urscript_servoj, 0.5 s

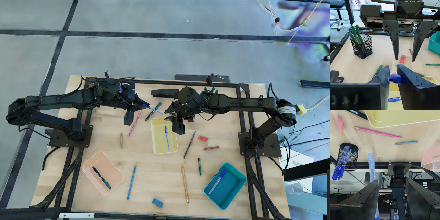R joints -8 91 71 -20 -7 174, 53 -2 221, 0 76 -64, -100 1 1, 28. L joints 19 64 48 -7 13 5, 77 87 268, 6 -92 -39, -100 -7 1, 8. Camera -298 -6 1039, 42 1 -91, 5 -100 1
servoj([-0.1420, 1.5856, 1.2410, -0.3504, -0.1220, 3.0456]) # right
rq_move(167) # right
servoj([0.3255, 1.1226, 0.8435, -0.1210, 0.2245, 0.0908]) # left
rq_move(231) # left

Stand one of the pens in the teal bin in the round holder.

rq_move(164) # right
servoj([0.5717, 1.1088, 1.0473, -0.5915, 0.1388, 0.0600]) # left
rq_move(255) # left
